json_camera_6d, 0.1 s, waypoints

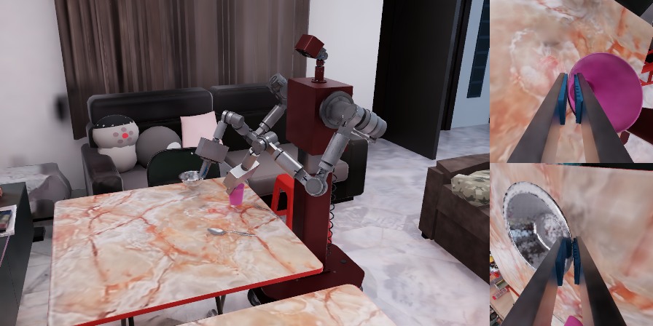R -201 53 2088, -37 93 7, 73 24 63, 9. L -61 116 1835, -37 60 70, 63 -39 67, 8. Camera 834, 0 -94 -34
{"right": {"position": [-0.201, 0.053, 2.088], "rotation": [-0.569, -0.286, 0.771, 0.734, 0.245, 0.633], "gripper": 0.009}, "left": {"position": [-0.061, 0.116, 1.835], "rotation": [-0.682, -0.693, 0.233, 0.629, -0.394, 0.670], "gripper": 0.008}}

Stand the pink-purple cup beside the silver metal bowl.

{"right": {"position": [-0.200, 0.055, 2.090], "rotation": [-0.575, -0.282, 0.768, 0.731, 0.244, 0.637], "gripper": 0.000}, "left": {"position": [-0.118, 0.112, 1.860], "rotation": [-0.752, -0.646, 0.134, 0.515, -0.449, 0.730], "gripper": 0.000}}
